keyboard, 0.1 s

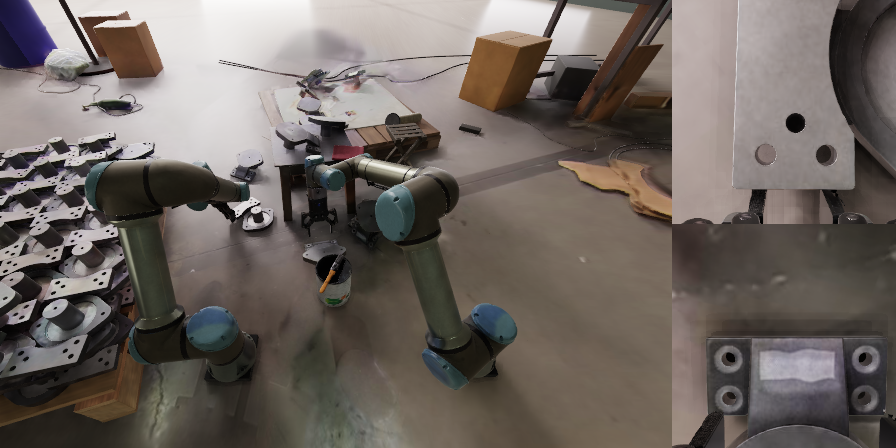R -62 861 800, 5 95 -32, 98 1 19, 88. L -498 921 958, 11 99 13, 79 0 -62, 33. Camera 954, 0 71 71, 100 0 0

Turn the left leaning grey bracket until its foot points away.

L> w2 e1
